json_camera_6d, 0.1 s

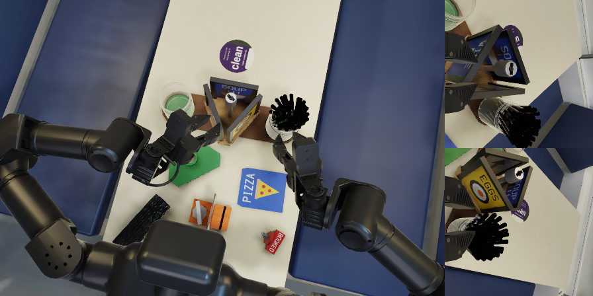R 170 -23 992, -12 -55 82, 98 -19 2, 33. L -31 -65 1040, 49 -41 77, 77 62 -15, 29. Camera 1259, -1 -17 -98
{"right": {"position": [0.170, -0.023, 0.992], "rotation": [-0.145, -0.810, -0.567, 0.982, -0.190, 0.020], "gripper": 0.033}, "left": {"position": [-0.031, -0.065, 1.040], "rotation": [0.418, -0.665, -0.618, 0.766, 0.625, -0.154], "gripper": 0.029}}

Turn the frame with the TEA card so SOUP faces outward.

{"right": {"position": [0.170, -0.023, 0.992], "rotation": [-0.146, -0.809, -0.569, 0.981, -0.191, 0.019], "gripper": 0.034}, "left": {"position": [-0.004, -0.074, 1.039], "rotation": [0.371, -0.640, -0.673, 0.781, 0.607, -0.147], "gripper": 0.030}}
